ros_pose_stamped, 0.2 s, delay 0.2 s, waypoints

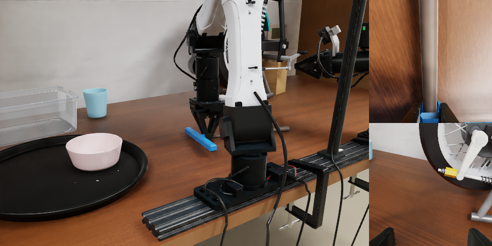R 242 -176 176, 92 38 -12, 39 -92 5, 53. L 255 151 24, -8 4 -100, -97 24 9, 15. Camera -407 649 329, 80 -51 -31, -54 -84 -1
right_pose: {position: {x: 0.2421, y: -0.1762, z: 0.1762}, orientation: {x: -0.730, y: -0.162, z: -0.655, w: 0.114}}
right_gripper: {position: 0.0534}
left_pose: {position: {x: 0.2545, y: 0.1512, z: 0.0243}, orientation: {x: 0.617, y: -0.786, z: -0.040, w: 0.020}}
left_gripper: {position: 0.0153}

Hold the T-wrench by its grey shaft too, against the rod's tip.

right_pose: {position: {x: 0.2679, y: -0.1797, z: 0.1971}, orientation: {x: -0.755, y: 0.018, z: -0.628, w: 0.187}}
right_gripper: {position: 0.0522}
left_pose: {position: {x: 0.2927, y: 0.1443, z: 0.0939}, orientation: {x: 0.674, y: -0.738, z: 0.003, w: -0.014}}
left_gripper: {position: 0.0000}
